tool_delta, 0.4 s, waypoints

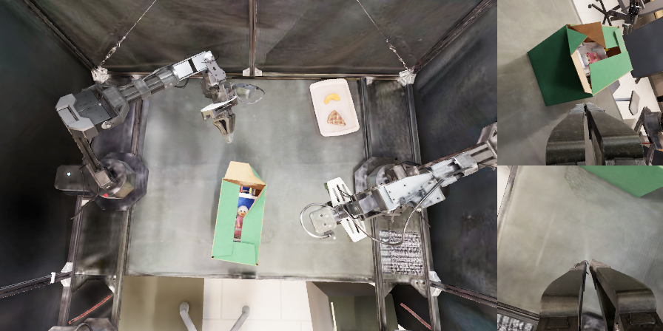R 199 758 29, -31 94 -12, -35 0 93, 0. L -59 776 248, 27 49 -83, -39 -73 -56, 0. Camera 987, -1 98 21, 100 1 0

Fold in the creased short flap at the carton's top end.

R500500500 L480474522495503501500
